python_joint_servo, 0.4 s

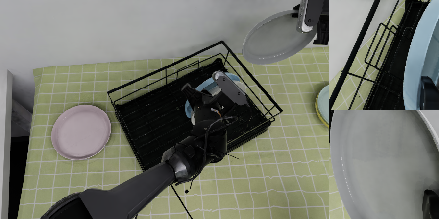R joints -5 109 -121 20 67 -96, 500 -276 324, 63 23 -74, 77 -11 63, 9. L joints -56 113 -87 55 41 -40, 382 -65 170, 75 -16 -64, -55 -68 -48, 15. Camera 89 66 732, 42 -4 -91, -8 -100 0
right.servo_j([-0.083, 1.905, -2.109, 0.346, 1.177, -1.673])
right.gripper.move(0.009)
left.servo_j([-0.975, 1.964, -1.515, 0.966, 0.716, -0.705])
left.gripper.move(0.015)

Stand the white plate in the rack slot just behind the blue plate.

right.gripper.move(0.000)
left.servo_j([-0.975, 1.968, -1.523, 0.967, 0.724, -0.712])
left.gripper.move(0.000)
